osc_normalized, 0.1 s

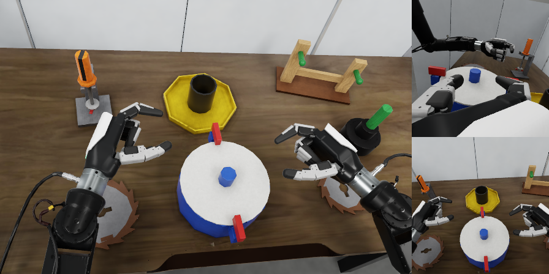R 369 -105 154, -3 100 -7, 99 4 16, 52, tips -5 104 186, -5 175 181, -14 122 115, -33 124 111, -52 127 109. L 447 130 154, 14 -99 5, 97 14 18, 52, tips 9 105 184, 8 176 179, 17 124 114, 36 124 110, 55 128 108. Camera 84 181 724, 50 -20 -84, -16 -98 14

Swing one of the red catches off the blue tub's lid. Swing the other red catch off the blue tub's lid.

[-0.073, 0.060, -0.004, -0.148, -0.017, 0.124, 0.06, 0.000, 0.000, 0.000, 0.000, 0.000, 0.000, 0.000, 0.000, 0.000, 0.000, 0.000, 0.000, 0.000, 0.000, 0.000, -0.013, -0.061, -0.001, 0.136, 0.001, -0.110, 0.05, 0.000, 0.000, 0.000, 0.000, 0.000, 0.000, 0.000, 0.000, 0.000, 0.000, 0.000, 0.000, 0.000, 0.000, 0.000]
